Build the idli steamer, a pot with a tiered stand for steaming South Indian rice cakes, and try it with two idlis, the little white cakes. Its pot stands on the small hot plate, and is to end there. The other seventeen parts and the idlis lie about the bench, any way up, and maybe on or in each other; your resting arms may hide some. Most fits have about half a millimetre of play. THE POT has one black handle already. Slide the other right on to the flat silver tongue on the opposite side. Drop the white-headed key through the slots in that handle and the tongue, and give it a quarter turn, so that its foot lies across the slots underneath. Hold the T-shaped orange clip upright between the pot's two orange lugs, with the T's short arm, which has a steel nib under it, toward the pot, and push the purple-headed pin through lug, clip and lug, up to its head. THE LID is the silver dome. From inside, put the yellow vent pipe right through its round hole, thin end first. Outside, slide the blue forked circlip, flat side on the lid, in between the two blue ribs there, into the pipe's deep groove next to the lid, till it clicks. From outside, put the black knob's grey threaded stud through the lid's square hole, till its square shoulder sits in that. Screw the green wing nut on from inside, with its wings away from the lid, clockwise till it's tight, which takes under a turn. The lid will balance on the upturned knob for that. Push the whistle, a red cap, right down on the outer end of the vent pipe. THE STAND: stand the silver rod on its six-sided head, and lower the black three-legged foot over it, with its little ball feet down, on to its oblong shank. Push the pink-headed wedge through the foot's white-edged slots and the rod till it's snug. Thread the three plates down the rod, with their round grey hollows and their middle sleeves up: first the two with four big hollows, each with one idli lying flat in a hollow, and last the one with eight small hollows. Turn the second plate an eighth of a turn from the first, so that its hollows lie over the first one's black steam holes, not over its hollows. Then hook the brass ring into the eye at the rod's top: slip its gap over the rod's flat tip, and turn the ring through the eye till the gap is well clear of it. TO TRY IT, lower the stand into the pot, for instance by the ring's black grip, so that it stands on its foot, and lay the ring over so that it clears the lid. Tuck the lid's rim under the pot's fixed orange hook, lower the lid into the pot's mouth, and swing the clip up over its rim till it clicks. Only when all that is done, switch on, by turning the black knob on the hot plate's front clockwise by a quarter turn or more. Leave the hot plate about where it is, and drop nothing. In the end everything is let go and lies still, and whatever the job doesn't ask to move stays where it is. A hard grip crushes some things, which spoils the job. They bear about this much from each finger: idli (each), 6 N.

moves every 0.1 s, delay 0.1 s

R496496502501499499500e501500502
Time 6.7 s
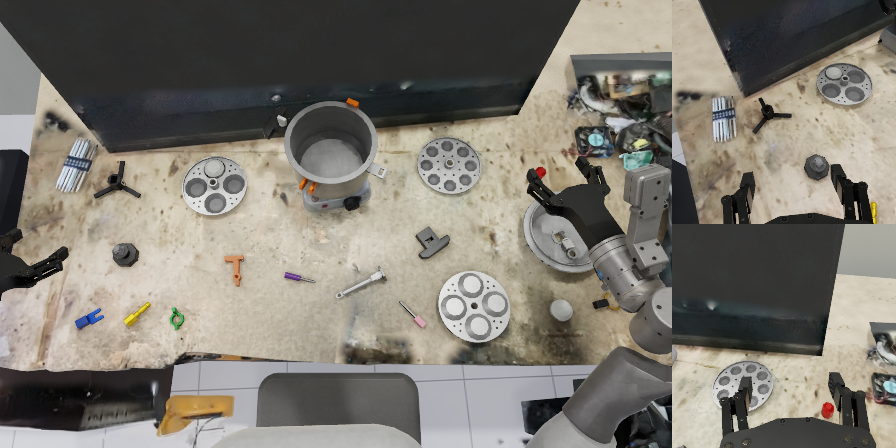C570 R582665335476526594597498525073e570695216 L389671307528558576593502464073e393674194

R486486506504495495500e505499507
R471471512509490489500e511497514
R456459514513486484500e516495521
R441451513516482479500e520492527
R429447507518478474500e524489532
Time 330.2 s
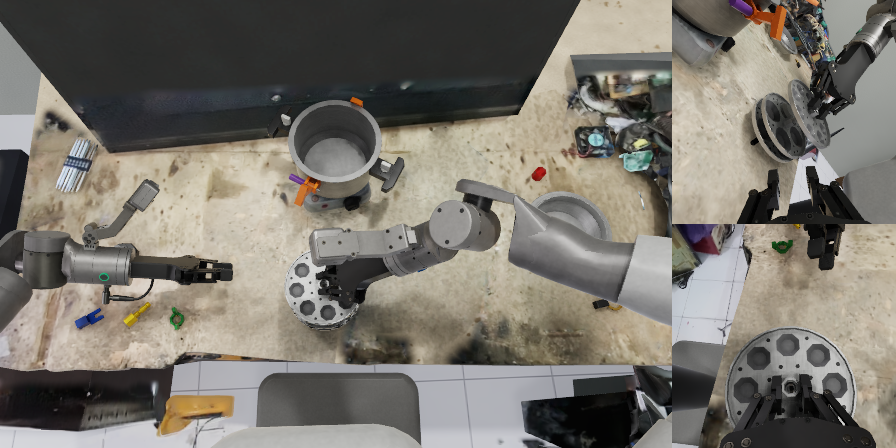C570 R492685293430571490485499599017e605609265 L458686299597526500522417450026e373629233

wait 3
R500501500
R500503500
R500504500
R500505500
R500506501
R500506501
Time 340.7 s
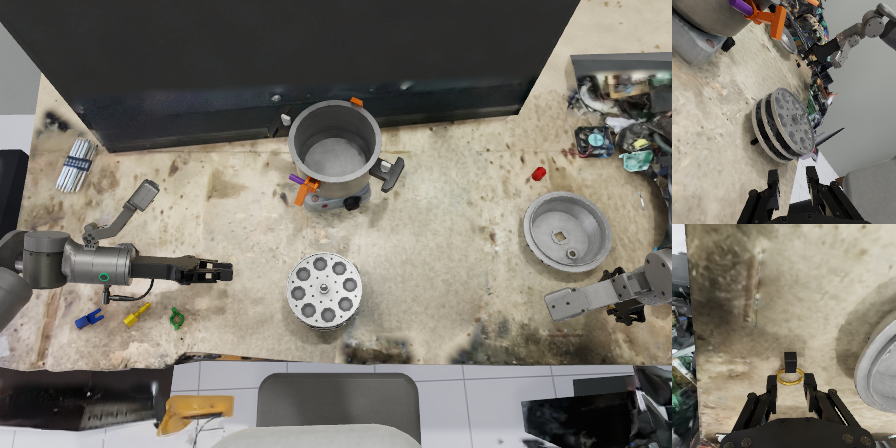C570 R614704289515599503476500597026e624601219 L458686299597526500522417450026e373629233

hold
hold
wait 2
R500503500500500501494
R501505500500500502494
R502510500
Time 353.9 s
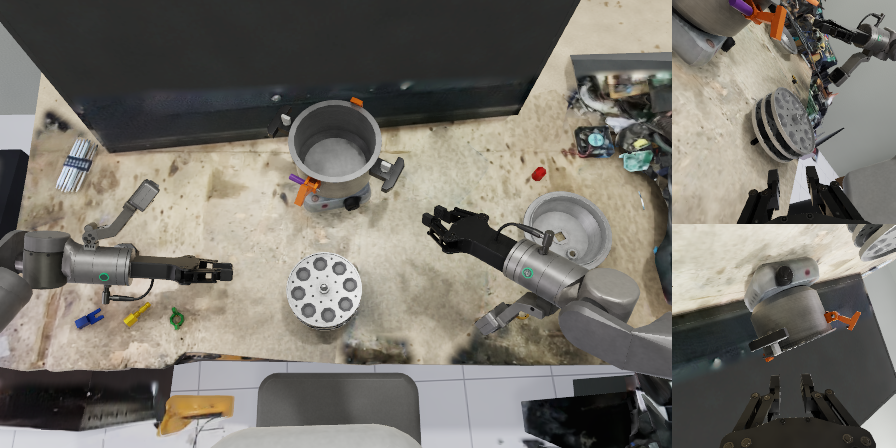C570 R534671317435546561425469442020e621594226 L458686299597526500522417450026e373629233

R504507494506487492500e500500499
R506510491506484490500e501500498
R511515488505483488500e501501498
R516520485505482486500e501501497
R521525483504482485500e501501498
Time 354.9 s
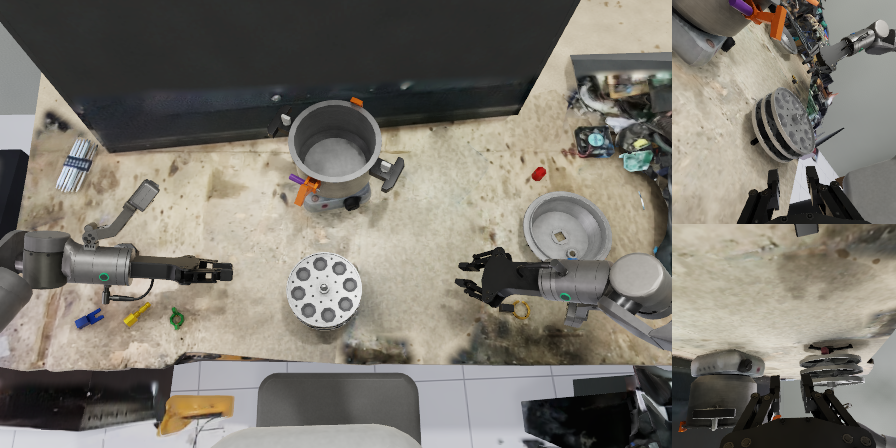C570 R553694296439577519474503403020e621595224 L458686299597526500522417450026e373629233

R548526483496489483500e501501498
R545520486496491485500e501501498
R540516489496494487500e501501498
R530511494497496490500e501501499
R519506497499498495500e500501499
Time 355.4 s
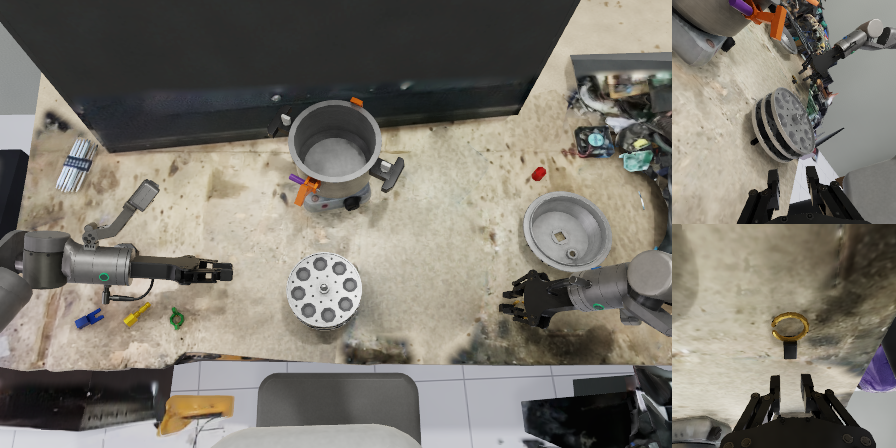C570 R573704288459591504492500400020e622595224 L458686299597526500522417450026e373629233

R509502500e500500499
R504500502
R503499503
R503499503
R503500503
R503500503
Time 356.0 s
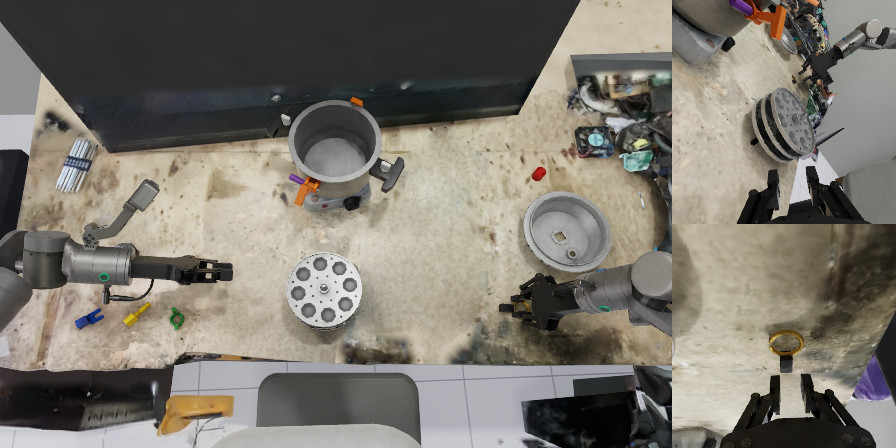C570 R575705287460591503492500400020e622595224 L458686299597526500522417450026e373629233

R502500502
hold
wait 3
R499502500
R498504500500500499500
R496507500
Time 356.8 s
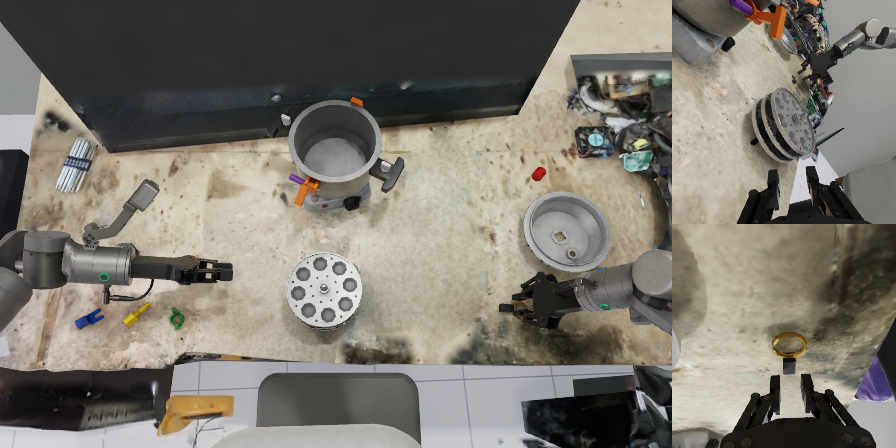C570 R576706288461592504491500400020e622596224 L458686299597526500522417450026e373629233

R493509499500500499500e505512501
R493509498e505512500
R492506498
R494506498
R495506499
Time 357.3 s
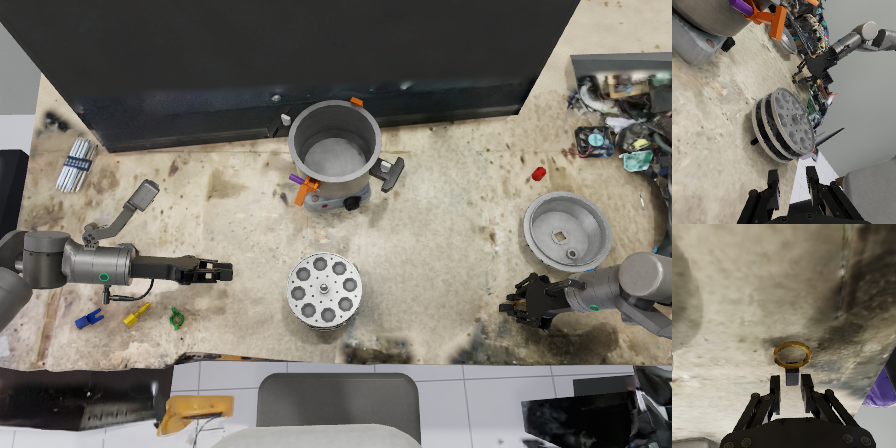C570 R574709288462592504491501400020e623600225 L458686299597526500522417450026e373629233

R495506499
R496505499
R497504499
R498503499
R498501500e498496503
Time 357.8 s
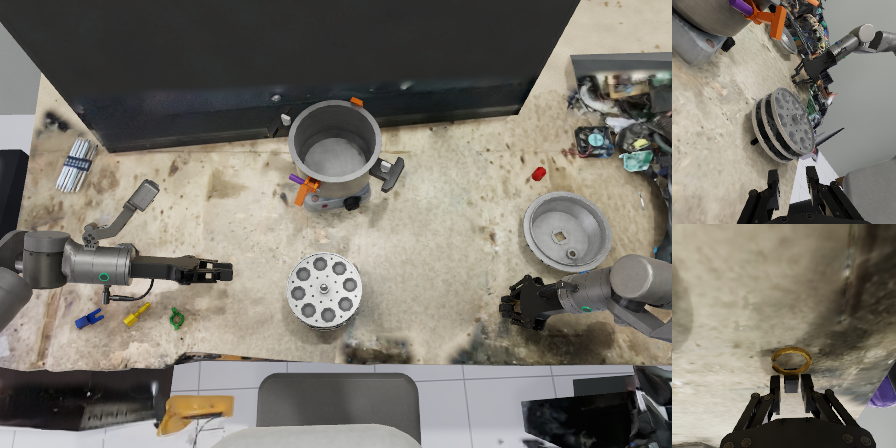C570 R573712288462592504491500400020e624602226 L458686299597526500522417450026e373629233

Re498495503
hold
hold
hold
R499500500500500500480
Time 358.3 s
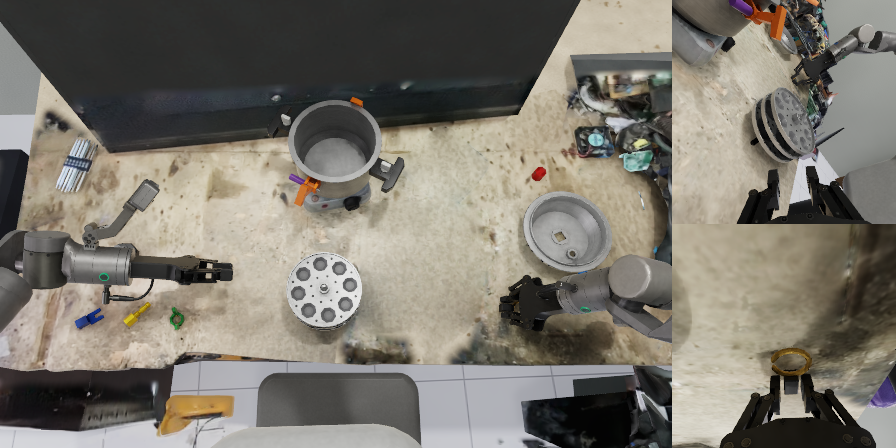C570 R573712288462592504491500400020e624601227 L458686299597526500522417450026e373629233

R499500499500500500480
R500500499500500500488
R500500499500500500488
R499500499500500500488
R499495499
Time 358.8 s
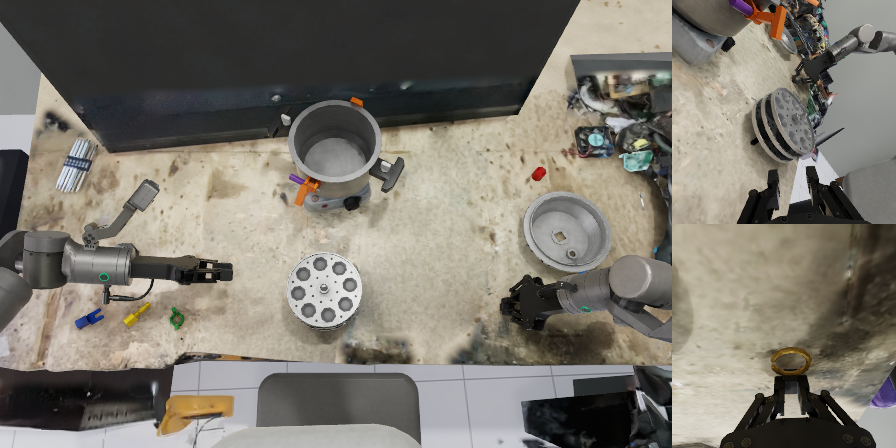C570 R573712288462592504491501400013e623600226 L458686299597526500522417450026e373629233

R499491499
R500482500
R500476500
R501479501
R501485501e501500490
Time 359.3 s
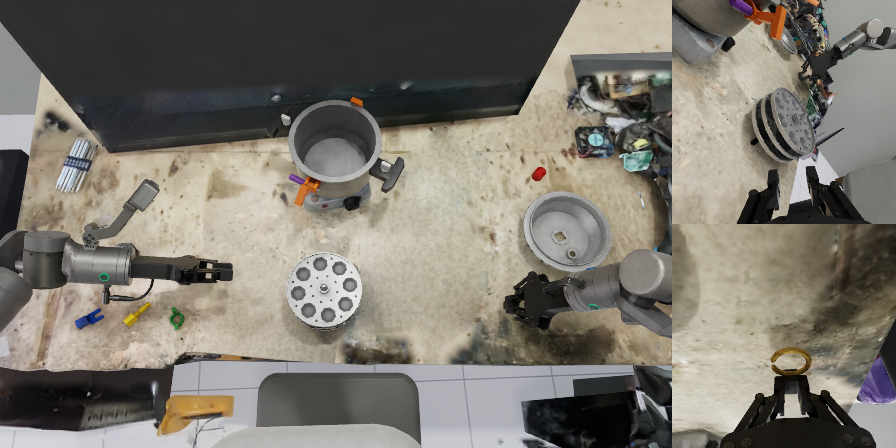C570 R573703288462592504491501400013e622596224 L458686299597526500522417450026e373629233

R500493500e503505492
R498498501
hold
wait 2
R498499503501502501490e501502498
R492494513504506506490e503507495
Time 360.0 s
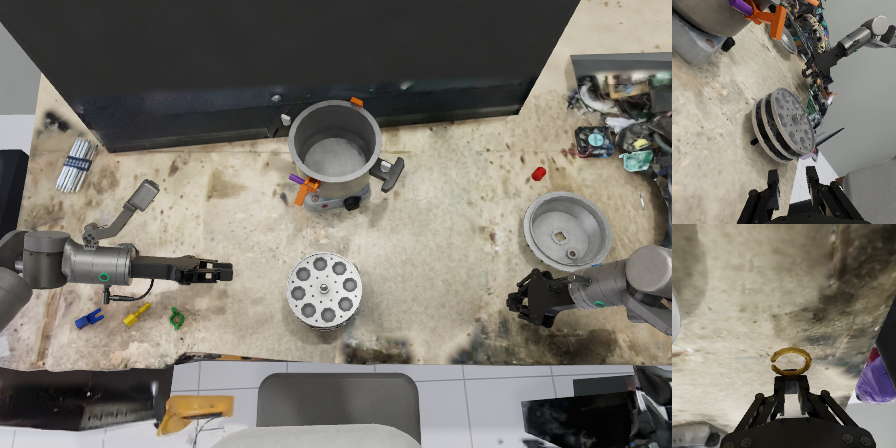C570 R572702289462592505490501401013e623598221 L458686299597526500522417450026e373629233

R483486528507512512490e506515490
R479477542510518518490e509523487
R478468555513524522490e510531486
R478459562513526526490e509537488
R477451566512527529490e508543494
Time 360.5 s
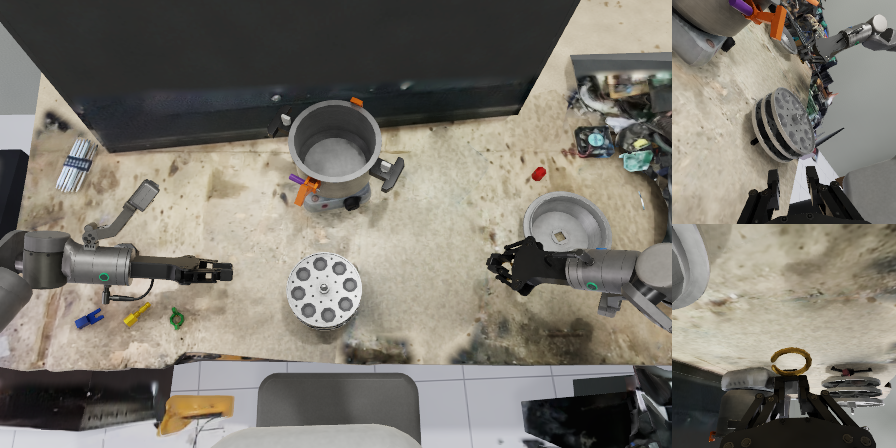C570 R560689310440571536456508411013e626610218 L458686299597526500522417450026e373629233

R479447567510527531490e505547502
R478445563506524532490e502548511
R476446558503521532490e498546520
R472448551500517530490e494541527
R468455543496513528490e491535533
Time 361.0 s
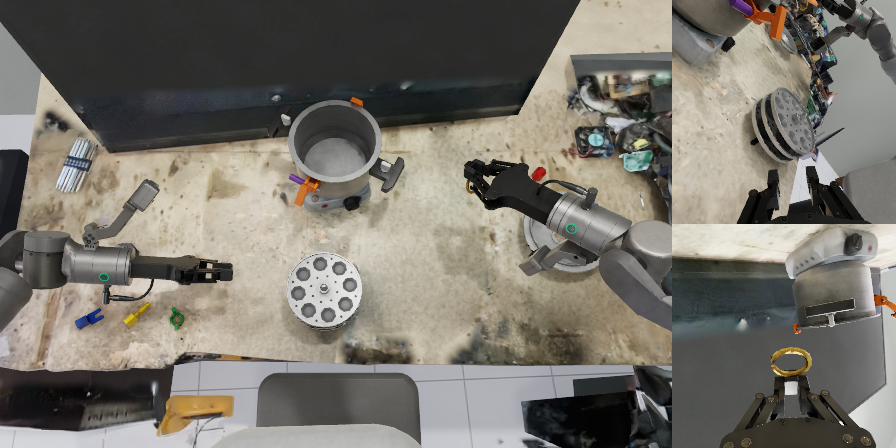C570 R547662340434531568425478437013e627631223 L458686299597526500522417450026e373629233

R463461535494508524490e488527537
R460467526493505519490e487519538
R460472519492502515490e486512536
R463478512493500511490e487507531
R472484508495499507490e490503524
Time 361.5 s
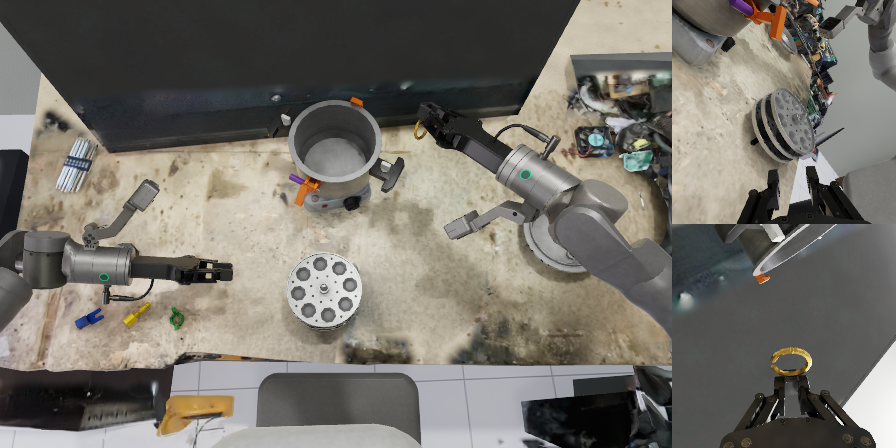C570 R527647351431518571433446449013e622641239 L458686299597526500522417450026e373629233

R484491505497499503490e494501514
R497496504e497500506
R502499503
R503501503
R503501503
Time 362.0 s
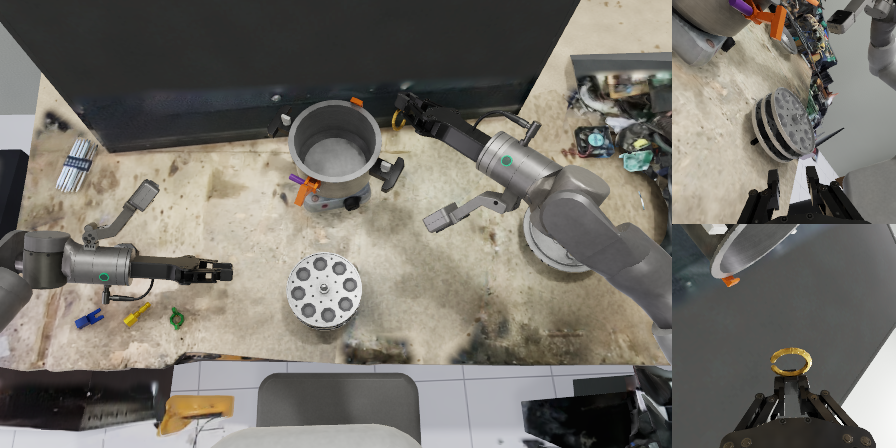C570 R522645352430518569435443449013e619642244 L458686299597526500522417450026e373629233

R503500503
R503501503
R502500502
R502500502
hold
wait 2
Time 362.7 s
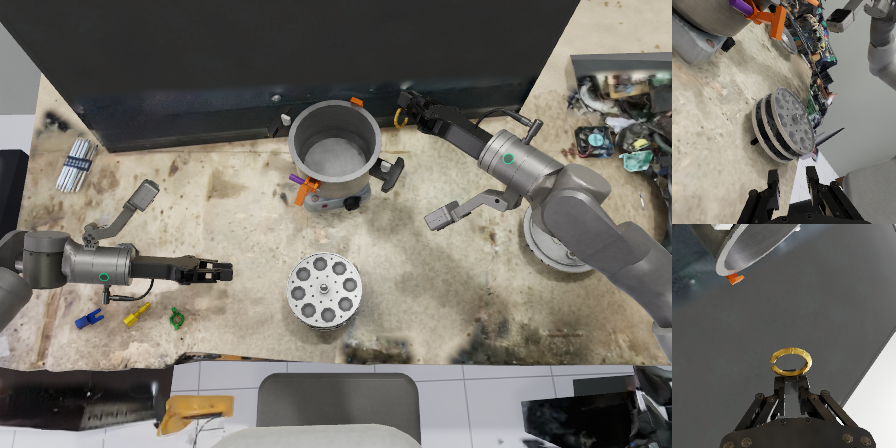C570 R523645352430518570435443450013e618642245 L458686299597526500522417450026e373629233

R496500500499500501490e499501502
R485501500497500503490e495502509
R469502499493499504490e490502519
R452504495489497505490e484500529
R439505490487496504490e478496536
R428511481484494501490e472491542
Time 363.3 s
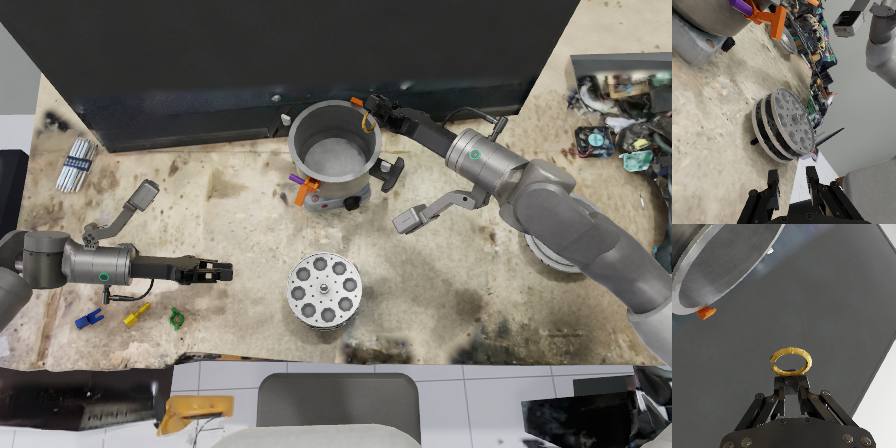C570 R505647351428524565441431459013e612641255 L458686299597526500522417450026e373629233

R421518469482492496490e465484545
R422526458482491490490e460476546
R429535448482491484490e455468543
R444543440483491477490e451461539
R464549438486492471490e449455532
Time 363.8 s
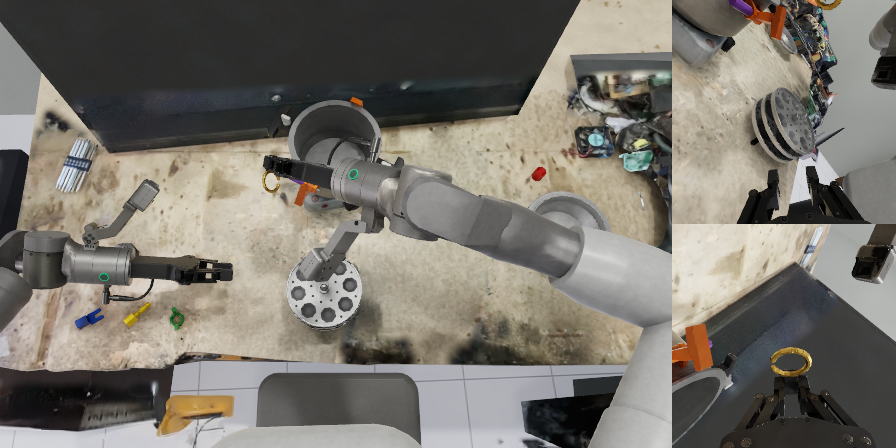C570 R469665327430559539430432476013e592629275 L458686299597526500522417450026e373629233

R487551442489495467490e449451524
R509550450492497465490e450451515
R526542462496499465490e454454507
R536532474499501467490e459459502
R537521483500502473490e467466498
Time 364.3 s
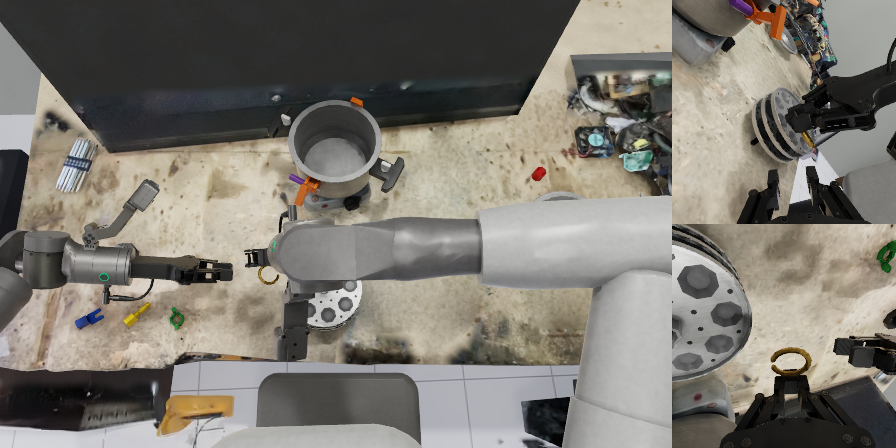C570 R475688302476594525404480481013e570609284 L458686299597526500522417450026e373629233

R532513491501502479490e476475496
R521506498502501487490e486485497
R509502501501501495490e495493498
R503500502
R501500502
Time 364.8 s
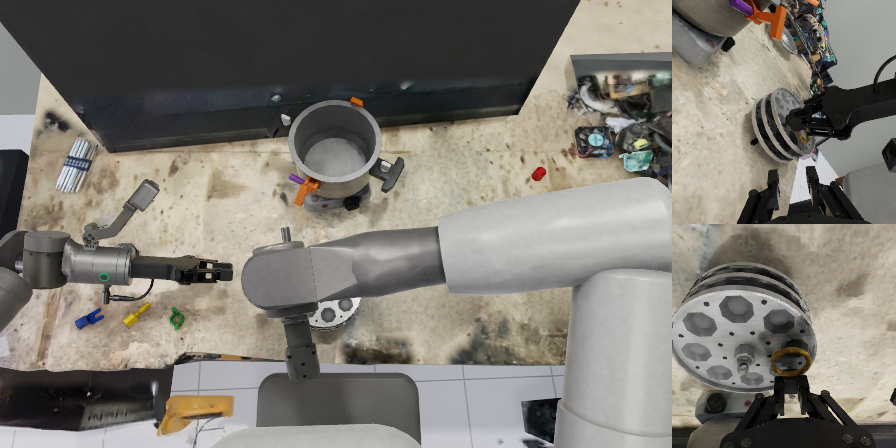C570 R484692299496597526401500483013e561600283 L458686299597526500522417450026e373629233

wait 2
R502500501
R503500501
R505500501e500484494
R507500501e500481493
R507499502
R505501499
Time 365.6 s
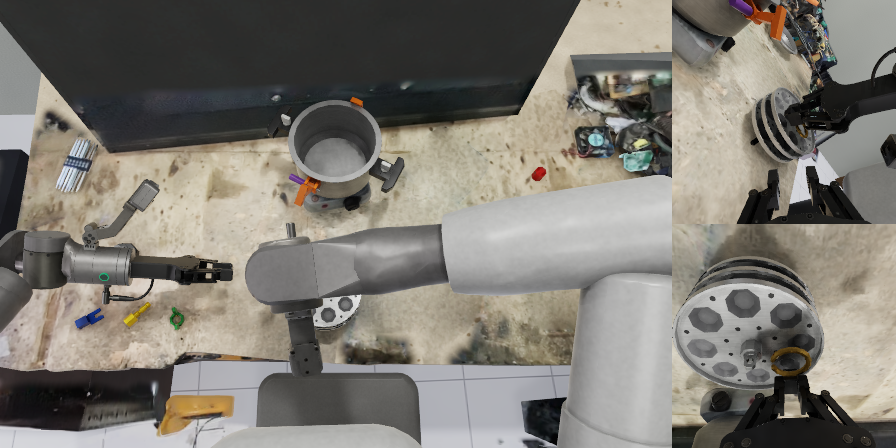C570 R485692300496596526401500484013e561596281 L458686299597526500522417450026e373629233

R504501498
R503500498e500490496
R502500498e499491496
R502500498
R501501497
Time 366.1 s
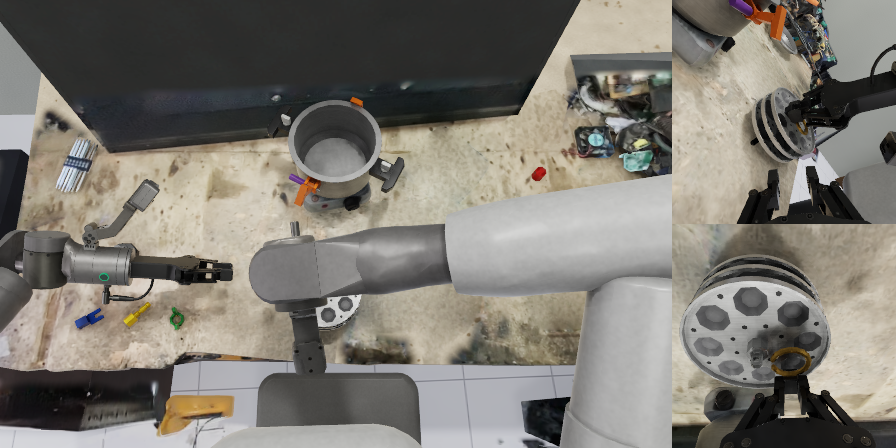C570 R486691301496596526401500484013e561594280 L458686299597526500522417450026e373629233

R501501497
hold
hold
hold
hold
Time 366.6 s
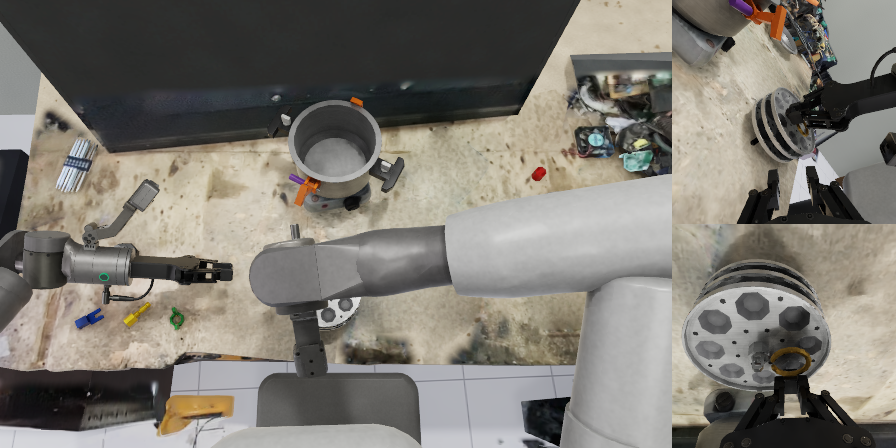C570 R486692300496596526401500484013e561593280 L458686299597526500522417450026e373629233

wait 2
R500500501500499501490
R500500501
R501499500e500492496
R501499499499499501490e500491496
R501499500
R502500500
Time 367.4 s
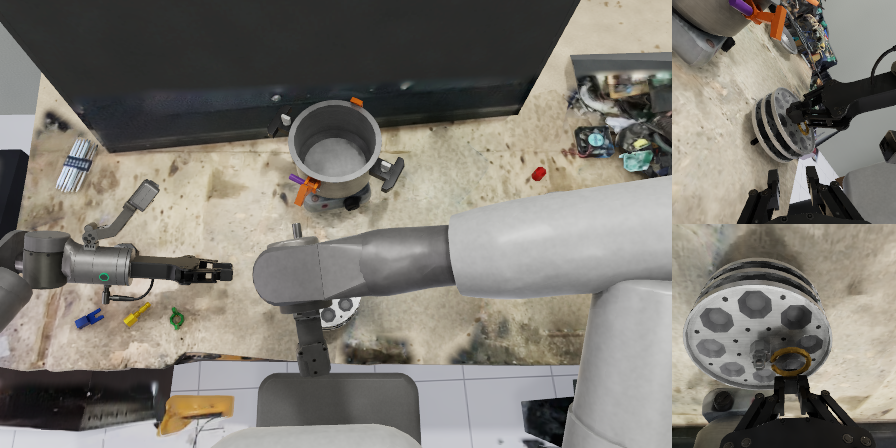C570 R487691300495597526402499482013e561592279 L458686299597526500522417450026e373629233

hold
R502500500
R502500500
R502500500
R501500500
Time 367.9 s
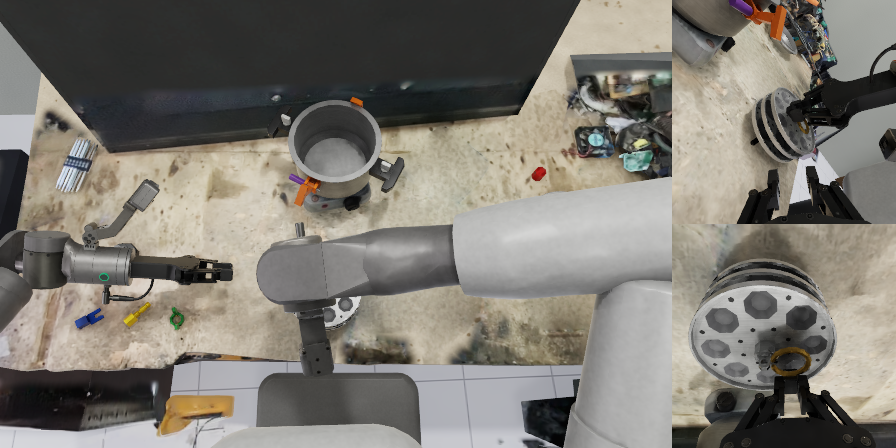C570 R488691300495597525402499482013e562591279 L458686299597526500522417450026e373629233

R501500501
hold
hold
hold
hold
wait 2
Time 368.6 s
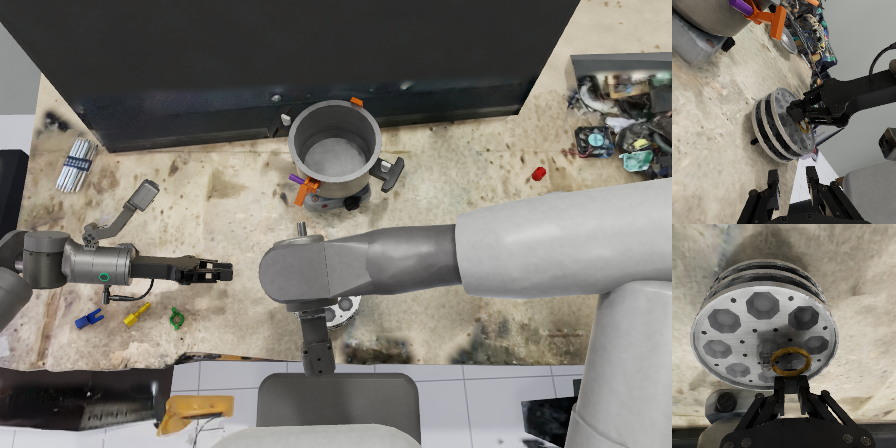C570 R488691300494597525402499482013e563591279 L458686299597526500522417450026e373629233

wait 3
R501500500
hold
R502500500
R502500500
R502500500
R501500500499500500490
R501500500
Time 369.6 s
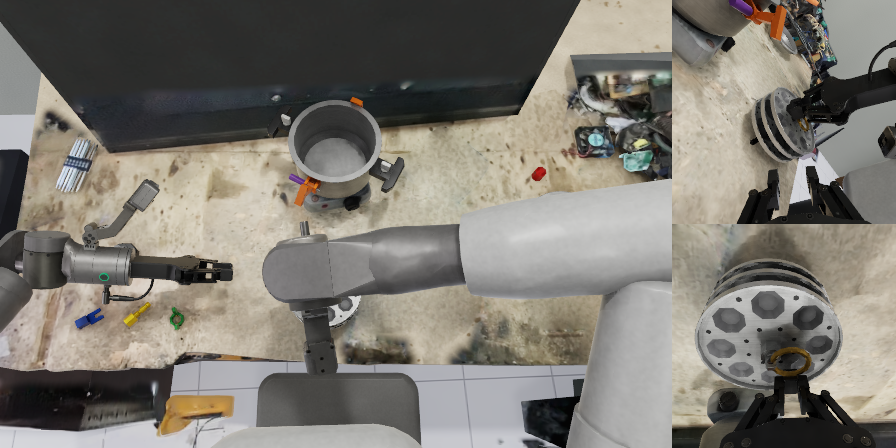C570 R489691300494597525402499482013e563591279 L458686299597526500522417450026e373629233

hold
Re498496498
Re498496498
hold
hold
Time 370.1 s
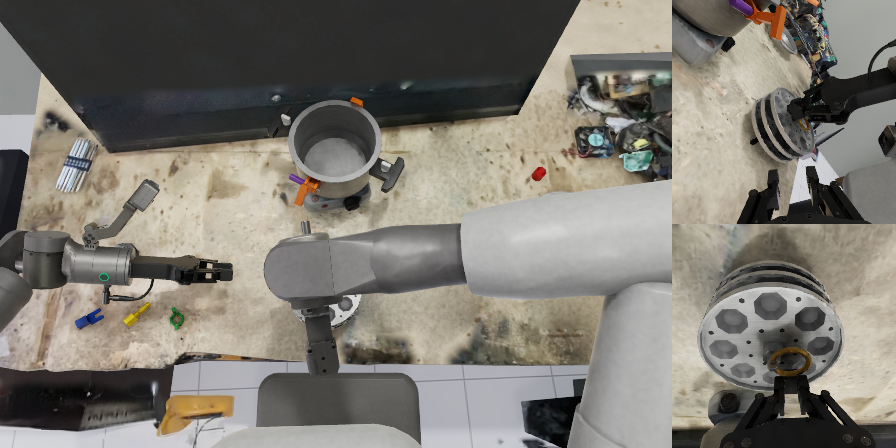C570 R489691300494597524402499482013e563590278 L458686299597526500522417450026e373629233

hold
hold
hold
hold
hold
R500500500500499500509
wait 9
R500500501
R499500501500498499500
R498500502500497499500
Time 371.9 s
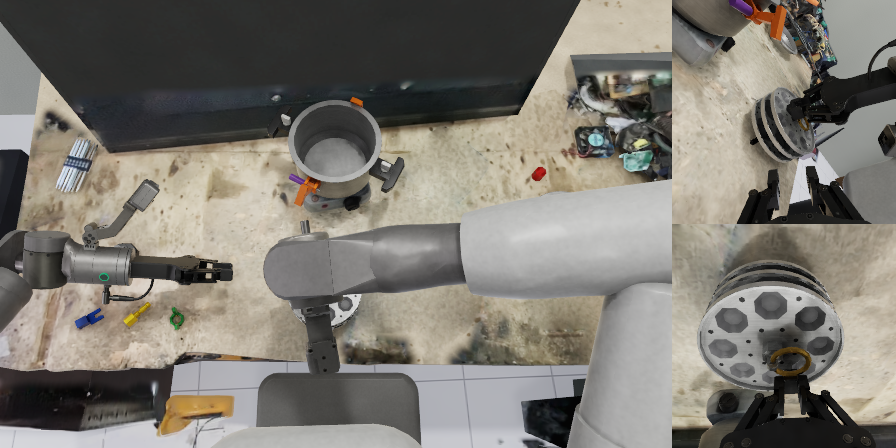C570 R489691300494597524402499480013e563590278 L458686299597526500522417450026e373629233

R498500502500496500500
R498500501500495500500
R499500500500495500500
R499500500500495500500
R499500500500495500500
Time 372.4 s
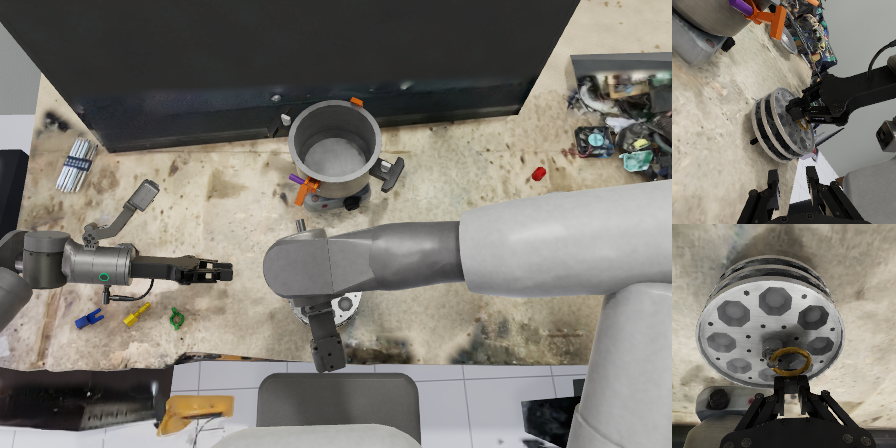C570 R488691301492597524404500471013e563590278 L458686299597526500522417450026e373629233

R499500500500495500500
R499500500500495500500
R499500500500495500500
R498500499500495500500
R498500499500495500500e505505502
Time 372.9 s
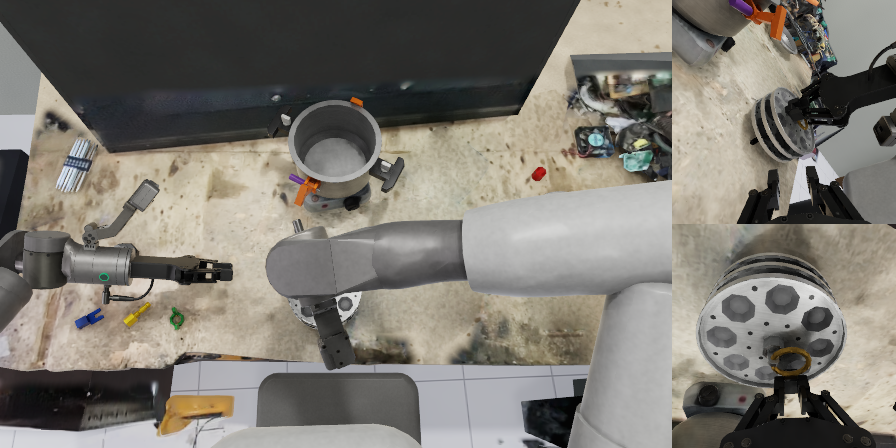C570 R488692301491597523407500462013e564590278 L458686299597526500522417450026e373629233

R499500499500494500500e505506502
R498500498499495501500
R498500498499495501500
R498500498500495500500
R499500498500496500500
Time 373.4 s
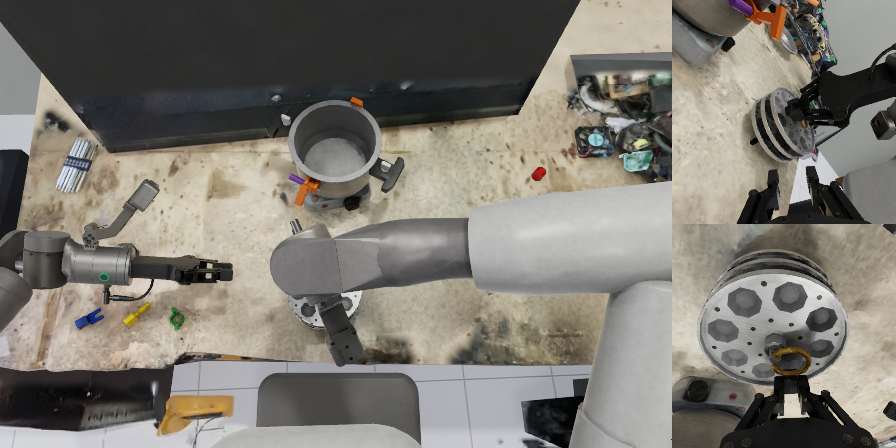C570 R487691301488597522411500454013e565592279 L458686299597526500522417450026e373629233

R499500498
hold
hold
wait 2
R499500499500498500500
R499500499500497500500
